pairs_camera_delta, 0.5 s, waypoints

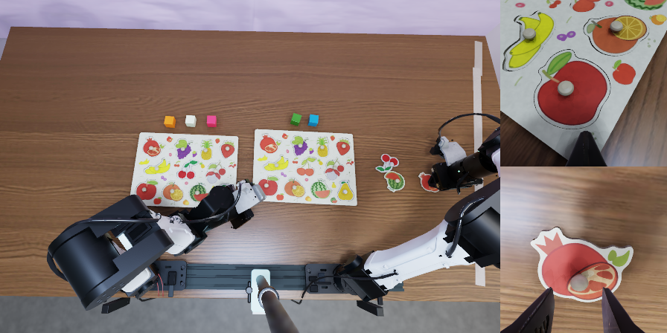R 517 43 792, 0 30 95, 99 -12 3, 31. L 13 85 785, 70 -22 68, 50 83 -24, 0. Camera 795, 1 -29 -96

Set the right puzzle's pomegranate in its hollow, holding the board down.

R: position x=+0 y=+1 z=+13 rotation rx=+0.6 ry=-1.1 rz=-0.6 grip=+1 | L: position x=-11 y=+11 z=+14 rotation rx=-2.6 ry=-3.9 rz=+0.6
